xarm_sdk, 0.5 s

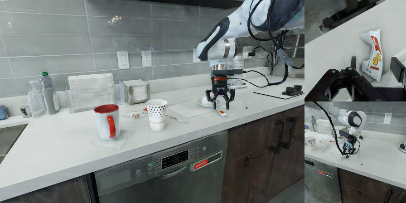R 585 -205 22, -43 23 -87, 49 87 -2, 58. Camera 41 398 310, 88 -36 -31, -39 -92 -4
arm.set_servo_cartesian([585.2, -204.9, 22.1, -179.0, -29.4, 150.2])
arm.set_gripper_position(565)

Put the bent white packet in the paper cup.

arm.set_servo_cartesian([587.3, -206.1, 17.6, -179.8, -27.9, 152.1])
arm.set_gripper_position(524)
